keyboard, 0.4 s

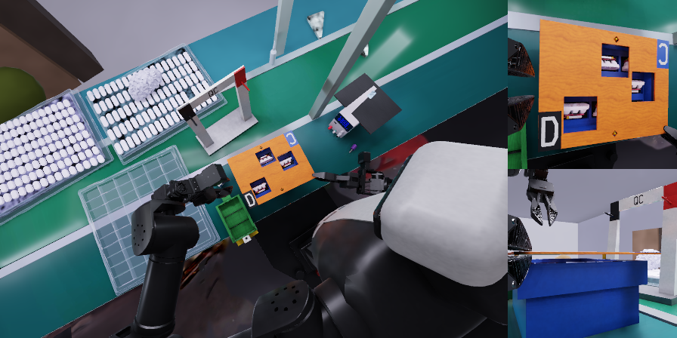R 245 802 129, -99 0 16, 0 100 0, 3. L -90 705 83, 48 85 22, 43 0 -90, 19. Camera 927, 0 98 19, 100 0 0

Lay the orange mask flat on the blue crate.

R> f6 x3 L> x1
